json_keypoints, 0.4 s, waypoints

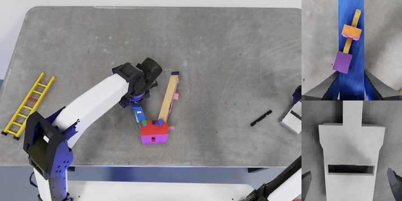R 333 -549 52, -2 4 -100, -68 -73 -1, 87. L 353 85 111, 27 12 -96, 41 -91 0, 26. Camera 13 15 839, 41 1 -91, 2 -100 0
{"right": {"points": [335.9, -553.8, 172.1, 369.5, -510.0, 52.8, 296.5, -588.7, 51.6]}, "left": {"points": [320.6, 70.2, 225.4, 361.9, 63.8, 110.6, 343.2, 105.7, 110.7]}}

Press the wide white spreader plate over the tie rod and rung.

{"right": {"points": [340.9, -558.0, 152.8, 377.6, -519.1, 32.6, 304.2, -598.2, 33.0]}, "left": {"points": [320.5, 66.3, 225.7, 356.6, 71.1, 110.9, 348.6, 89.7, 111.0]}}
